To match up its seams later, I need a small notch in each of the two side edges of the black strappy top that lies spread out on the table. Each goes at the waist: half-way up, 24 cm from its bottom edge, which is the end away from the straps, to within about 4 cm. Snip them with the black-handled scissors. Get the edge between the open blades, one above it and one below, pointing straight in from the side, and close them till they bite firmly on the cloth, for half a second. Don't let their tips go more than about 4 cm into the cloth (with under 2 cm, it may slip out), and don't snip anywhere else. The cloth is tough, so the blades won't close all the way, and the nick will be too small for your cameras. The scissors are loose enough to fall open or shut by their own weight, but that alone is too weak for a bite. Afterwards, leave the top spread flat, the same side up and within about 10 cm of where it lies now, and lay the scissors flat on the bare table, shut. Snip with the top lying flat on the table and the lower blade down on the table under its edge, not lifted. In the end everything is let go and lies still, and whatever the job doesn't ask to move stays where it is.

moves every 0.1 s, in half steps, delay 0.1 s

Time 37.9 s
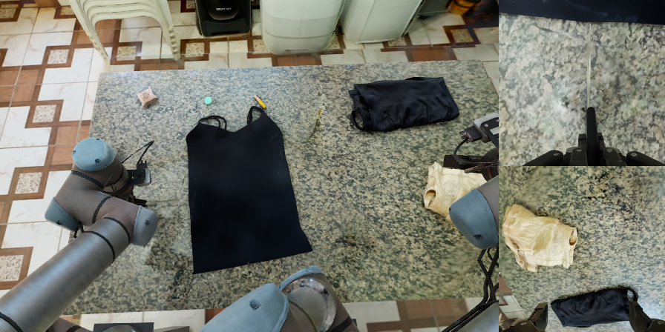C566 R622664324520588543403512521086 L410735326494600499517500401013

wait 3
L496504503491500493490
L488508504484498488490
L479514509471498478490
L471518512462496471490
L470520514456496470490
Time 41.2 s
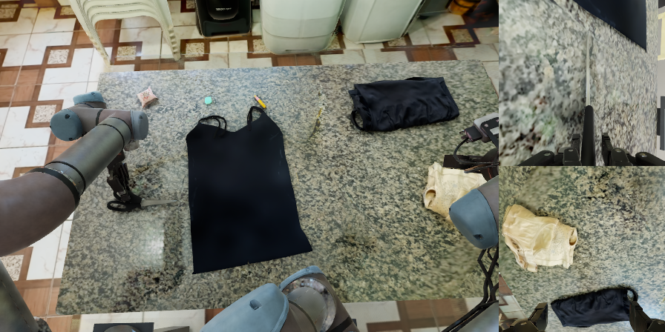C566 R622664324520588543403512521086 L403743332520569431511428431028

L426508550492500499500
L413506556504500501500
L405504559514500502500
L401504562519500504500
L409478556525500505512
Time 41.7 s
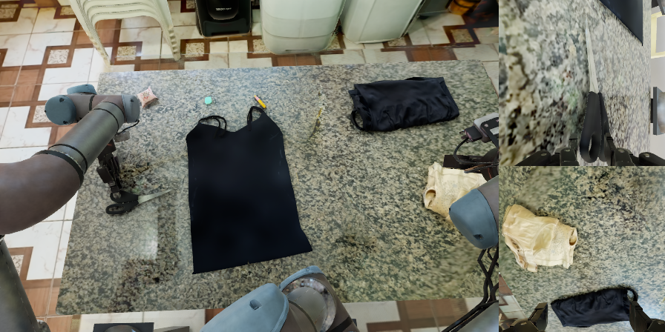C566 R622664324520588543403512521086 L391744340521566428511425435032

L418454551531500506512
L435400543541500507533
L448352535549500508533
L461328527554500509540
L468316520554500509538
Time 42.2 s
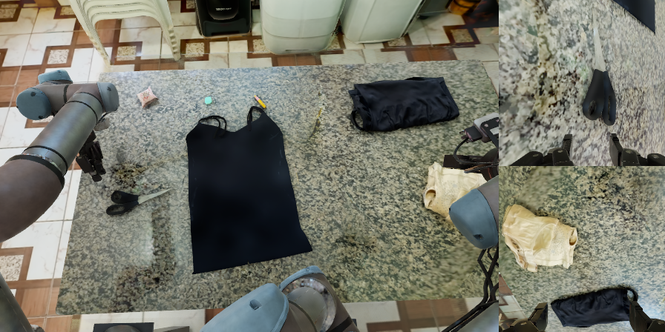C566 R622664324520588543403512521086 L381734347519578440513438423049

L476342515545500508534
L481370511537500507523
L489414506525500505514
L492448503517500504507
L496472501508500501500
